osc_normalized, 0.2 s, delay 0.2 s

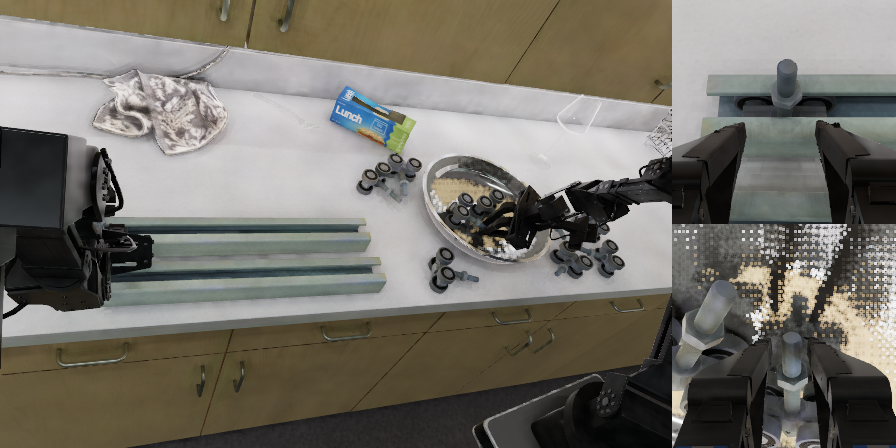R 440 -588 23, 37 17 -91, -69 71 -15, 20. L 504 180 79, 81 -12 -58, -15 -99 -1, 40. Camera 29 193 710, 51 -46 -73, -37 -88 30

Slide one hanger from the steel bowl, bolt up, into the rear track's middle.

[0.002, -0.003, 0.005, 0.000, 0.000, 0.000, 0.38, 0.000, 0.000, 0.000, 0.000, 0.000, 0.000, -0.23]
